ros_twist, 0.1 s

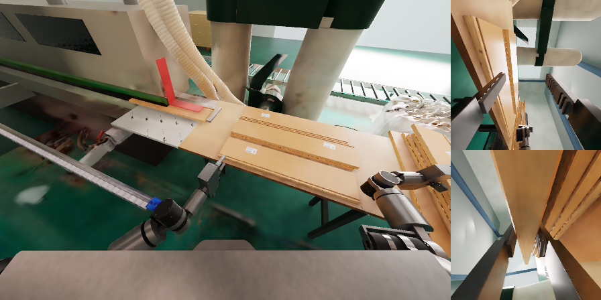R 392 -919 112, 6 -99 -12, 8 12 -99, 19. L 474 7 117, 88 -48 1, -1 0 100, 50. Base. Camera 84 2 629, 67 -1 -74, 0 -100 1

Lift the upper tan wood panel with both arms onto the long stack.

right_twist: {linear: {x: 0.000, y: 0.000, z: -0.003}, angular: {x: 0.05, y: 0.04, z: 0.00}}
right_gripper: {position: 0.059}
left_twist: {linear: {x: 0.000, y: 0.000, z: 0.000}, angular: {x: 0.00, y: 0.00, z: 0.00}}
left_gripper: {position: 0.049}
cmd_vel: {linear: {x: 0.000, y: 0.000}, angular: {z: 0.00}}
